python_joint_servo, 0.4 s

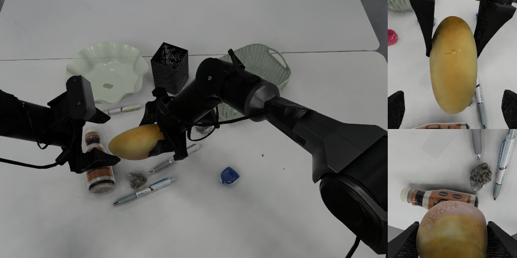R joints 36 121 -95 39 54 84, 329 74 140, -4 59 -81, -92 -33 -20, 54. L joints -7 86 -54 -47 52 92, 304 150 182, 21 -60 -77, -95 -32 -1, 85. Camera 22 -14 695, 51 0 -86, 1 -100 0
right.servo_j([0.636, 2.119, -1.654, 0.678, 0.934, 1.460])
right.gripper.move(0.054)
left.servo_j([-0.120, 1.493, -0.945, -0.815, 0.903, 1.609])
left.gripper.move(0.085)

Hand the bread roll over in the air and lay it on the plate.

right.gripper.move(0.042)
left.servo_j([-0.186, 1.560, -0.923, -0.873, 0.797, 1.644])
left.gripper.move(0.084)
